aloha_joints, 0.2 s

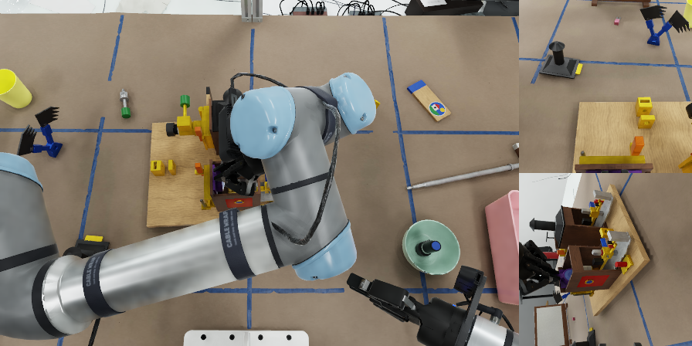R joints -9 -100 112 5 52 102, 208 -195 175, 47 77 -43, -22 -36 -90, 27. L joints -26 -163 -74 -39 -94 202, 412 52 183, -3 63 -78, 100 6 0, 14. Camera 187 -18 796, 35 -1 -94, 0 -100 1
[-0.452, -2.838, -1.293, -0.686, -1.648, 3.533, 0.16, -0.154, -1.749, 1.947, 0.081, 0.902, 1.783, 0.31]

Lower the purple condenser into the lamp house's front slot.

[-0.451, -2.837, -1.289, -0.690, -1.648, 3.532, 0.00, -0.154, -1.749, 1.947, 0.081, 0.902, 1.783, 0.31]
